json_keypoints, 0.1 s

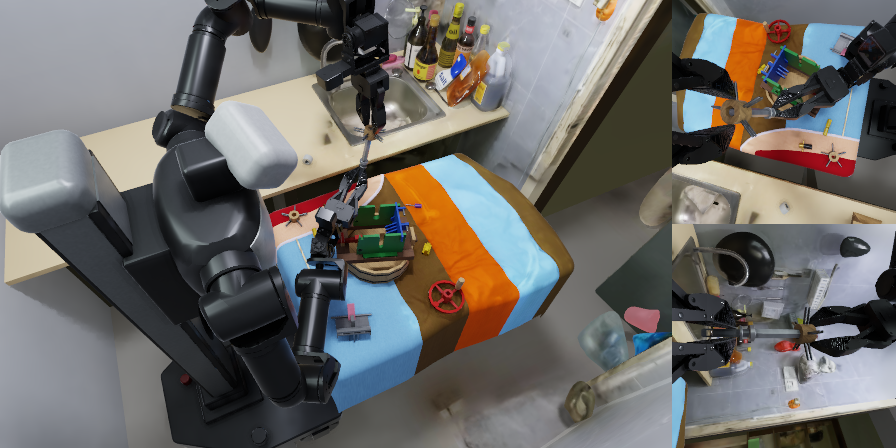R 408 142 271, 74 61 27, 64 -77 -3, 11. L 442 165 405, 6 -9 -99, -17 98 -10, 34. Camera 32 -555 1146, 23 53 -82, 92 -40 0
{"right": {"points": [319.1, 69.3, 238.4, 398.3, 154.4, 271.8, 418.3, 130.6, 270.8]}, "left": {"points": [434.8, 175.6, 524.0, 436.9, 190.9, 402.0, 446.2, 138.3, 407.3]}}

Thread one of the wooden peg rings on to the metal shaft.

{"right": {"points": [319.1, 69.2, 238.0, 401.9, 150.1, 271.2, 414.8, 134.8, 270.5]}, "left": {"points": [434.0, 175.0, 519.2, 438.7, 173.8, 398.8, 442.1, 154.2, 400.8]}}
